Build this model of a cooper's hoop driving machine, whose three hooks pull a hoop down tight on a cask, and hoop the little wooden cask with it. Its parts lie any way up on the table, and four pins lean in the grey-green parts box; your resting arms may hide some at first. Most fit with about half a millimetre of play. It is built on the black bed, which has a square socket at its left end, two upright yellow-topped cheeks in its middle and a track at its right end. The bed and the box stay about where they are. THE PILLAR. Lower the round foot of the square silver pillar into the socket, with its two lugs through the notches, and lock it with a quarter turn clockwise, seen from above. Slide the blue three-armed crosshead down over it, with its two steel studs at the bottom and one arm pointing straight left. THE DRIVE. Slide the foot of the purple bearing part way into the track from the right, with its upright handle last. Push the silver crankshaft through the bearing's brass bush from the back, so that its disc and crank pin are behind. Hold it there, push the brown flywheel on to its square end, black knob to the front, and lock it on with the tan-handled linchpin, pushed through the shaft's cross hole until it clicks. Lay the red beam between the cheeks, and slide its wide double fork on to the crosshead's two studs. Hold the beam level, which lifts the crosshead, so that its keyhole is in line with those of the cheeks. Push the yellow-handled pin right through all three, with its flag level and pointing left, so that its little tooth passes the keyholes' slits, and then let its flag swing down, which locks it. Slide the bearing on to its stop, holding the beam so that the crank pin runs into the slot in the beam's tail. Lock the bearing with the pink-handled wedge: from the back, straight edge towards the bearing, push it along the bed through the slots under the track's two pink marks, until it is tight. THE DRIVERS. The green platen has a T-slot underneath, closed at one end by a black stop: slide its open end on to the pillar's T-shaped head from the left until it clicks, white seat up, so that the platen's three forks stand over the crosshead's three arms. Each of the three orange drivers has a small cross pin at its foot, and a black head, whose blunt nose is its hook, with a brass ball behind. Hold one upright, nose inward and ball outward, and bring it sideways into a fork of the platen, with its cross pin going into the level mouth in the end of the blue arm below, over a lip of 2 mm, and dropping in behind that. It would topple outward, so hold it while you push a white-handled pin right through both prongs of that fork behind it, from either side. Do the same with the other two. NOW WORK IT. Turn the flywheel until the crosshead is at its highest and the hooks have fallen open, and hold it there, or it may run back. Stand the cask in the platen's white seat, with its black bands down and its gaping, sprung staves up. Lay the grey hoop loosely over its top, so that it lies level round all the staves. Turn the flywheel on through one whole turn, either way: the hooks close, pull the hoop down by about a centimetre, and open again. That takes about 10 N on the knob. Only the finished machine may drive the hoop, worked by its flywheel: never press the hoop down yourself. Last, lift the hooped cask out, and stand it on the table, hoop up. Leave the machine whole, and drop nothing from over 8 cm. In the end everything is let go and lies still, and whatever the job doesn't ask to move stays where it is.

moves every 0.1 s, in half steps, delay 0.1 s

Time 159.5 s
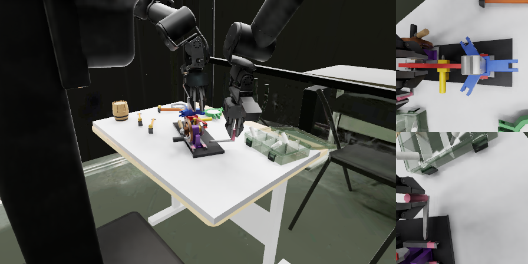C523 R528587449495597524402499483014e550460399 L498572469507597475596501529021e444482530

R493512505500488500490
R492512506502488499490
R495512506502486499490
R494512502501490502490
R498506501
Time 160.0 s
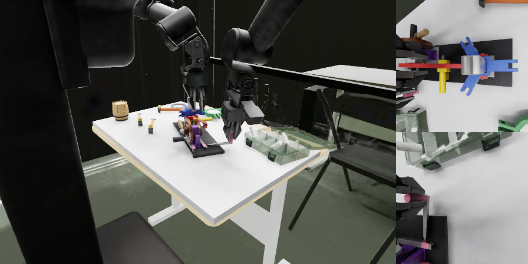C523 R526590451493597525404500472014e549461402 L498572469507597475596501529021e444482530

hold
hold
hold
R499502498499500498490
R496506498496500498490
R493504497
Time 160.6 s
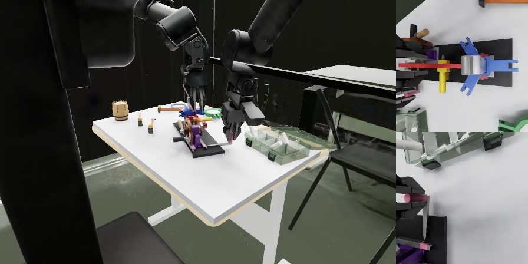C523 R526591451492597524404500471014e549462403 L498572469507597475596501529021e444482530

R493500500
R490500497
R487500495
R485502493
R487502495
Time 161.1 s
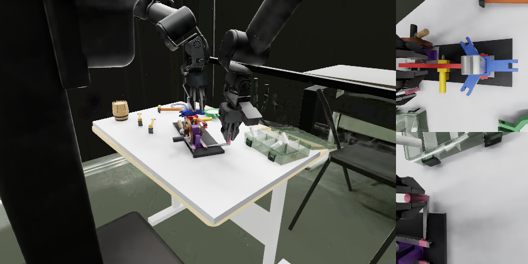C523 R524591451493597524404500471014e549462403 L498572469507597475596501529021e444482530

R490500497
R492500496
R496500498
hold
hold
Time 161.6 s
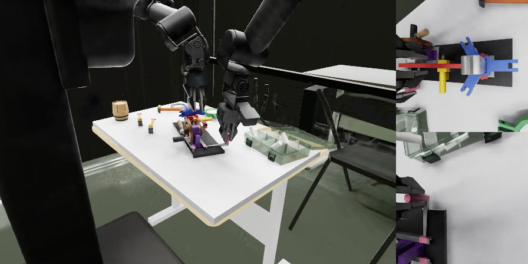C523 R523591450493597524404500471014e549463403 L498572469507597475596501529021e444482530

hold
R487500495
R474500491
R466502490
R469502490
R480500492
R478500493
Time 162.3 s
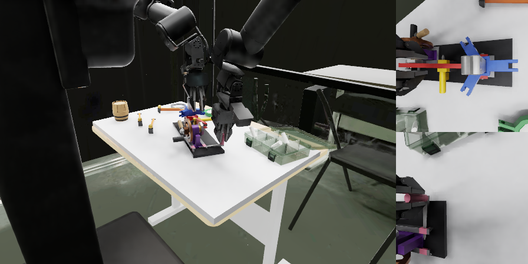C523 R518591449493597524404501471014e549463404 L498572469507597475596501529021e444482530

R481500494
R481500494
R488500496
R490500497
R488500496
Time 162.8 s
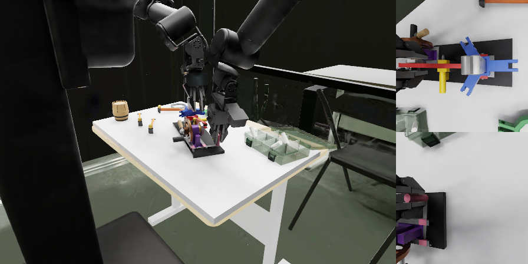C523 R515591447493597523404500471014e549464404 L498572469507597475596501529021e444482530

R485500496
R485500496
R489500498
R494500499
hold
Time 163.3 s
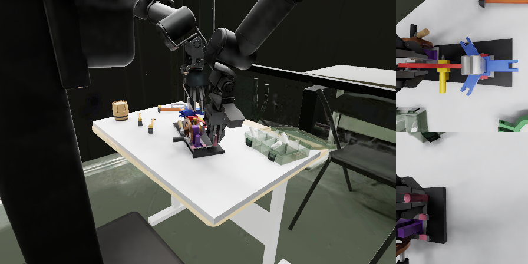C523 R512591447493597523404500471014e548465404 L498572469507597475596501529021e444482530

hold
R493500497
R490500497
R488500496
R488500496
R488500496
